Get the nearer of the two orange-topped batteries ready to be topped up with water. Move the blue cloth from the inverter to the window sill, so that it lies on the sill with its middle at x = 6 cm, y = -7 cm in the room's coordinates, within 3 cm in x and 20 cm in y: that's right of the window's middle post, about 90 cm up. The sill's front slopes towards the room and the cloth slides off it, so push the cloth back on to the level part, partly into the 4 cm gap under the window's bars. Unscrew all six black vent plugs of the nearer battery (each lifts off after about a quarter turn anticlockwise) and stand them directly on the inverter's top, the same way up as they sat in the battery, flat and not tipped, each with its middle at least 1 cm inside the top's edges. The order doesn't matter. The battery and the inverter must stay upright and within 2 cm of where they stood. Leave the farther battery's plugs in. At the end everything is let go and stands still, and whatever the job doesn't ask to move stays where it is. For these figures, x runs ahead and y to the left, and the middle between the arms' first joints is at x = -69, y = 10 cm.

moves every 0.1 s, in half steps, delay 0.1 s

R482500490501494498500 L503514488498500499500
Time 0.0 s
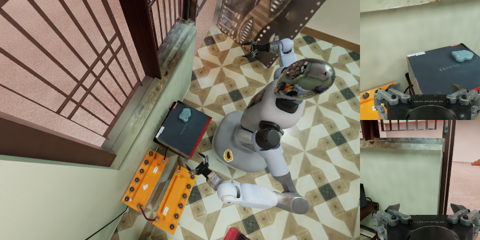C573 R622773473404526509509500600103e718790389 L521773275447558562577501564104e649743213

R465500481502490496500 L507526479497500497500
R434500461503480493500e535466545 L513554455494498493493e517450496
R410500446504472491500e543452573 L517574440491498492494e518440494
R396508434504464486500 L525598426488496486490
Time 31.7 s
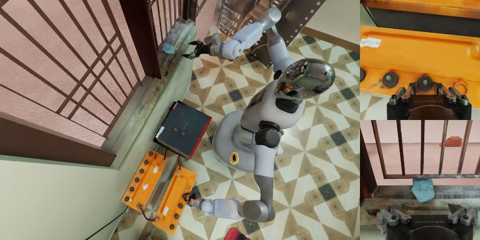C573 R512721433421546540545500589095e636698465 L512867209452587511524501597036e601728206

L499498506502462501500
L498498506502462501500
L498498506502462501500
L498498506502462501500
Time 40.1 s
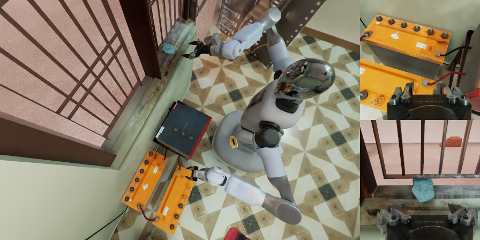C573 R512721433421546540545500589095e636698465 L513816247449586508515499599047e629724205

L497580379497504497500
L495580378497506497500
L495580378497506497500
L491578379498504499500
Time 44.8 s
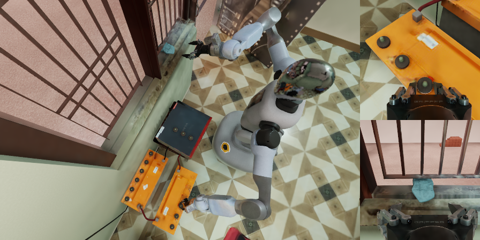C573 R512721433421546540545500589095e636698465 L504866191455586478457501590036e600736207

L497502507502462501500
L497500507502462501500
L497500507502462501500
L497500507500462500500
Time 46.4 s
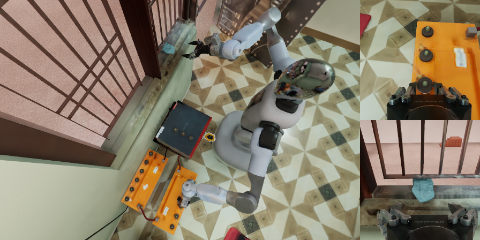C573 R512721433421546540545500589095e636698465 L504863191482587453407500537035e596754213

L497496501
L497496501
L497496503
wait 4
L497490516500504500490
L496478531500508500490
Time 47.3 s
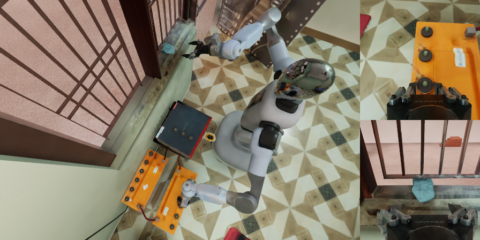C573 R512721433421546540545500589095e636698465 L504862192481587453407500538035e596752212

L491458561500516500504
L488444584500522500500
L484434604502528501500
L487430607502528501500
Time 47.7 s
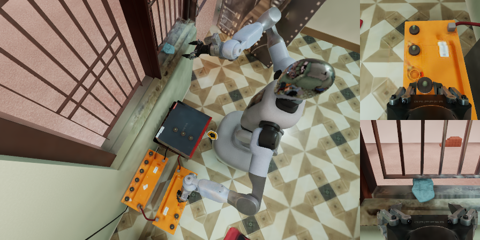C573 R512721433421546540545500589095e636698465 L502851207475587457413500550035e595747210

L486428609500528500500
L485428611500530500500
L483428610500530500500
L486428609502528501500
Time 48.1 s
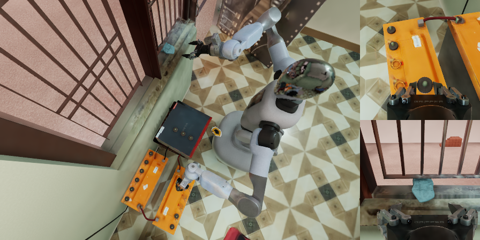C573 R512721433421546540545500589095e636698465 L499838226468587461423501564035e594741209

L483426610502528501500
L483428610502530501500e458454506
L482424610499530502500e450446509
L485426607499528502500
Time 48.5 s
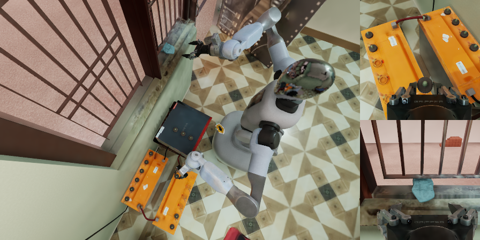C573 R512721433421546540545500589095e636698465 L496822250461587470440500580035e586732211

L487428607500528500500
L485428607500528500500
L482428608499530502500
L482432610499530502500
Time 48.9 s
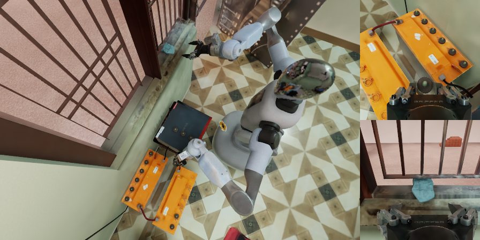C573 R512721433421546540545500589095e636698465 L494807272456587478457500590035e573718216

L483446617499532502500
L481460620499534502500e436428558
L486484620500534500500e435444566
L482498623500534500500
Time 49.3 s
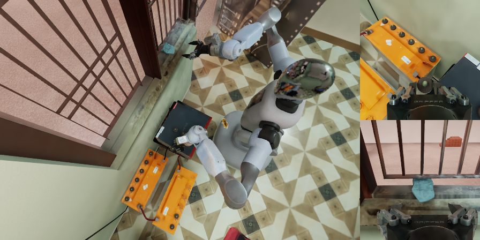C573 R512721433421546540545500589095e636698465 L490799298451587490480499598035e561703228

L485520596497526501500
L487534571497520501500
L495540533498510499500e473520523
L495534507e486532503
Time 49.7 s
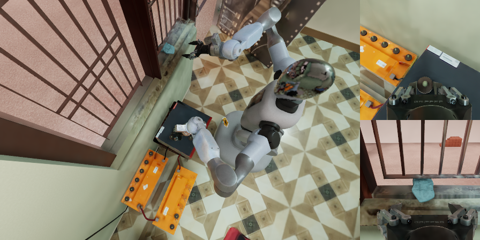C573 R512721433421546540545500589095e636698465 L488803313450586497494500600035e552698238

L500524496
L500508496
L496498498
L496498498
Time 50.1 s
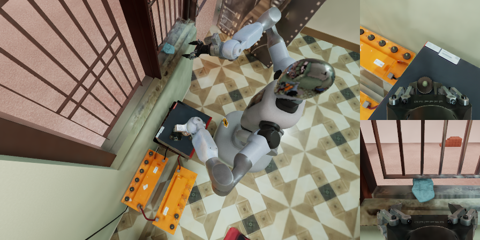C573 R512721433421546540545500589095e636698465 L488806313450587497495501600035e550701239

L496500498
L496500498
L496500498
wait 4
L500500500500500500514
L500500500500500500513
L500500500500500500510
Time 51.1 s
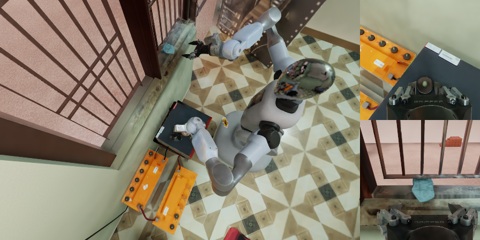C573 R512721433421546540545500589095e636698465 L488806313450587497495501600045e550701239

hold
hold
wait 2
L500480500
L500460500
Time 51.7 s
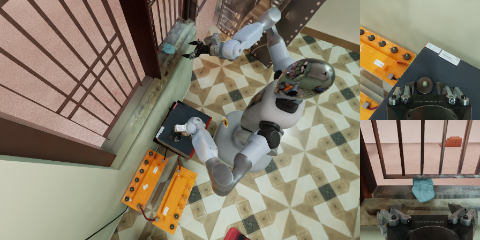C573 R512721433421546540545500589095e636698465 L488806313450587496494501600047e552702236

L500450470502502501500
L505452437502506501500e569544414
L511482398501506498500e598582392
L512504385503506499500
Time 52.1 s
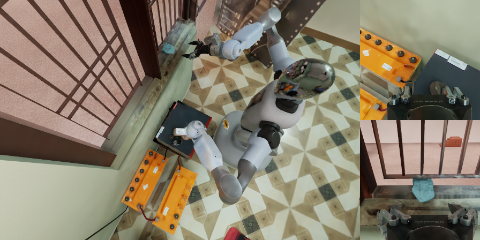C573 R512721433421546540545500589095e636698465 L488797301450586498498501600047e565711224

L513524377503504499500
L513534382503506499500
L514544386503506499500
L512550385502504501500
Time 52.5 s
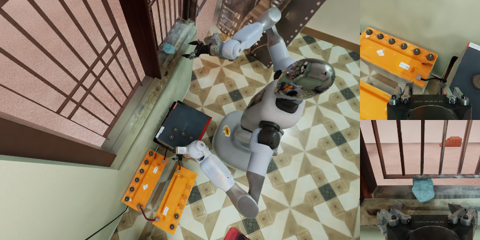C573 R512721433421546540545500589095e636698465 L490804275450587501504501600047e589731210

L513556384502504501500e594492477
L517560379501504498500e575444478
L518562371495502496500
L519564369497502497500
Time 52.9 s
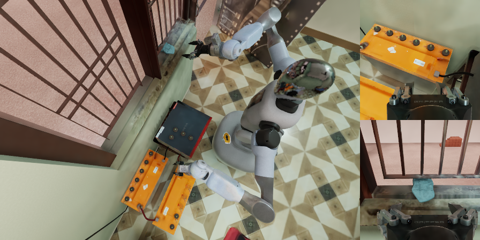C573 R512721433421546540545500589095e636698465 L492815252449586504508500600047e607733206

L517562374499504497500e539466495
L516562372499502497500e521458496
L516562372497504497500
L517562368497504497500
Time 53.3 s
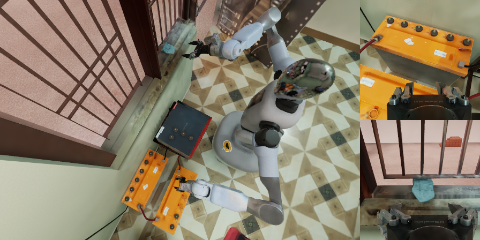C573 R512721433421546540545500589095e636698465 L494825232449586507513499599047e613727205

L518564371499502497500
L518564371499502497500e467470501
L516564372497504497500e451472503
L517564368495504496500
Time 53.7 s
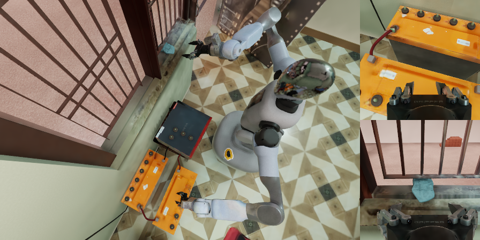C573 R512721433421546540545500589095e636698465 L496838205450586510518499598047e608723205

L520564367497504497500
L518562366496504498500
L514564384
L510540426494502498500
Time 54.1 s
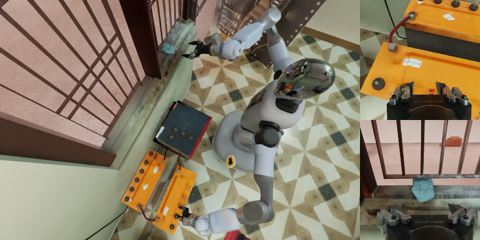C573 R512721433421546540545500589095e636698465 L498849185450586512520498598047e596723207

L513530449493502495500
L503526458498502499500
L503520467495506496500e517552496
L488528486e538572492
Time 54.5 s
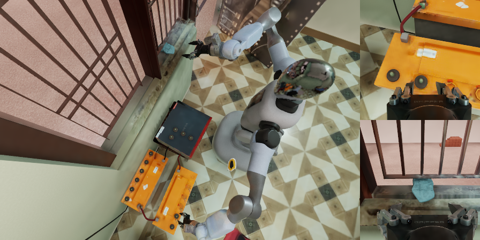C573 R512721433421546540545500589095e636698465 L502856173453588510523501597047e585728210

L475534502502496505500
L477518508503498503500
L488502503
L492494499
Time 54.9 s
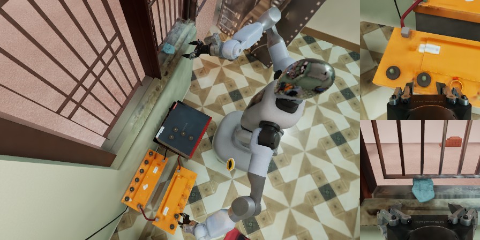C573 R512721433421546540545500589095e636698465 L499861174452587511522500598047e589738210

hold
hold
L496504500
L493512501
L492516503
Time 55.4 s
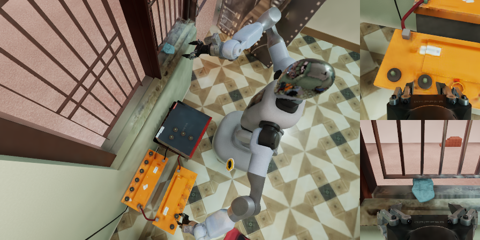C573 R512721433421546540545500589095e636698465 L498861173452587511523501597047e589739210

L492516503
L491514501
L493516501
L493516501
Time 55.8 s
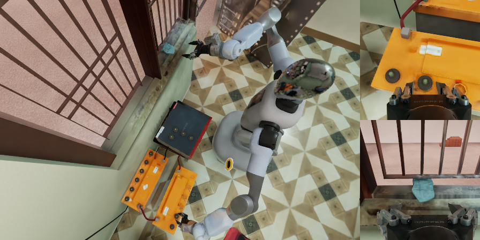C573 R512721433421546540545500589095e636698465 L497865174452587511523500597047e589744212

L492516503
L495510502501498503485
L497504501501498503485
L502502501500500500489
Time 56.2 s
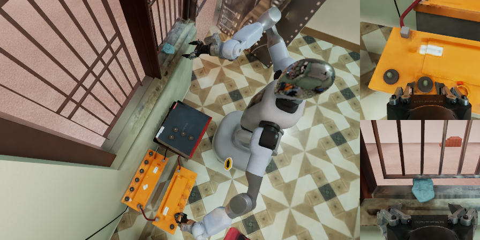C573 R512721433421546540545500589095e636698465 L496866174451587511522500598040e589748213

hold
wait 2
L500500500500494500507
L501500503500486500500
L501500503498478499500
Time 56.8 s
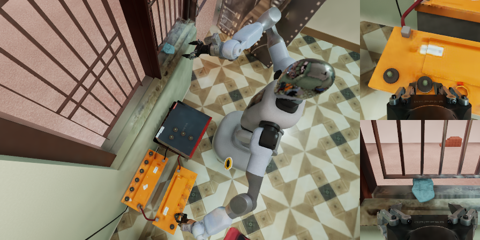C573 R512721433421546540545500589095e636698465 L496867174450586509517500599036e590746212

L502500505499474497500
L502500505501470498500
L500500504500464500500
L499500506500462500500
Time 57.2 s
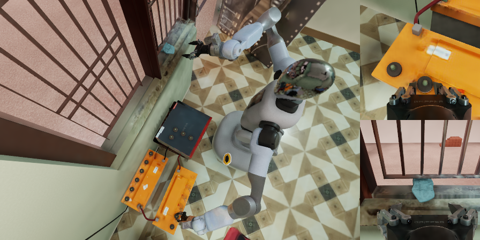C573 R512721433421546540545500589095e636698465 L496867174450587496492500600036e592742210

L499500506500464500500e522504494
L499500506500464500500e525514498
L498498506502462501500
L498498506502462501500
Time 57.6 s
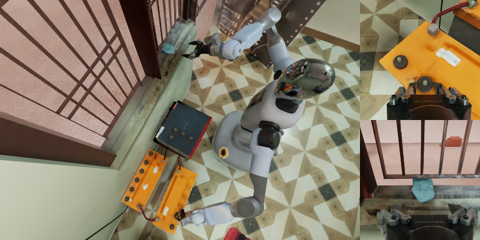C573 R512721433421546540545500589095e636698465 L496867174454587481464501593036e596742209

L496500505502462501500
L496500505502462501500
L496498505502462501500
L494500504501462503500
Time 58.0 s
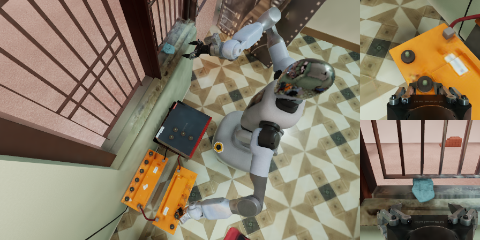C573 R512721433421546540545500589095e636698465 L496866173461587469439501579036e597748210

L494500504501462503500
L494500504502460501500
L495500502500460500500
L495500502499462502500
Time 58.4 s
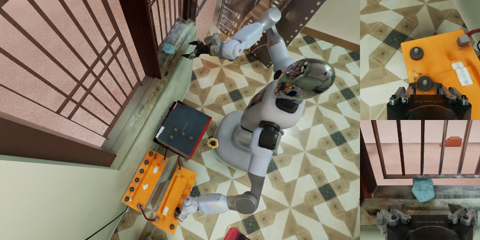C573 R512721433421546540545500589095e636698465 L496866173472587459419501558036e595756214

L495500502501462503500
L497500501502460501500e475548533
L500500500502460501500e472546536
L498494499501476503500
